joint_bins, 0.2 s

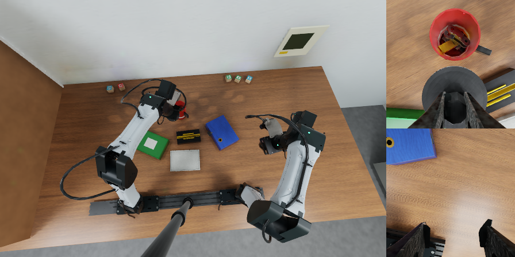R joints -34 74 71 -78 -9 -46, 209 -354 215, 21 4 -98, 21 -98 0, 57. L joints -26 112 100 -57 -1 -1, 415 53 166, 30 -14 -94, -42 -91 1, 21. Camera 55 -27 896, 34 -2 -94, -8 -100 -1

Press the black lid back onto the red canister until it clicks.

128 128 128 128 128 128 139 128 128 127 128 128 128 25
